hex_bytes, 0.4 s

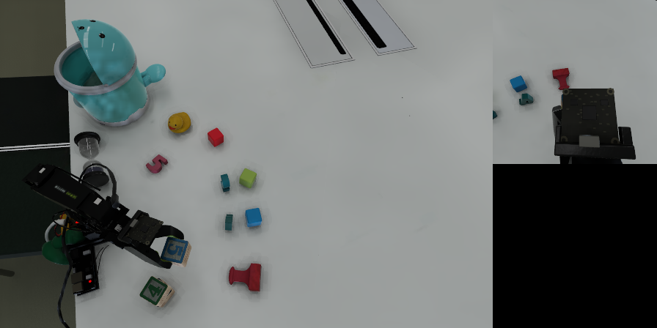R -80 404 80, 64 69 -34, -35 -13 -93, 30. Camera 523, 5 88 47, 100 -6 0

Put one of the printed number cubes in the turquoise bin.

8665DD79FAC58D35AEFFF
